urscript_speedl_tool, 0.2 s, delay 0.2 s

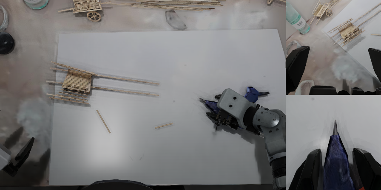R 225 856 113, -57 75 33, 50 0 87, 43. L -224 695 44, 44 48 76, 69 35 -63, 81. Camera 876, 5 99 16, 100 -5 0

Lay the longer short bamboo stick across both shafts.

speedl(in_tool([0.126, -0.053, -0.042, -0.20, -0.06, 0.24]), a=5) # right
rq_move(120) # right
speedl(in_tool([0.000, 0.000, 0.000, 0.00, 0.00, 0.00]), a=5) # left
rq_move(0) # left
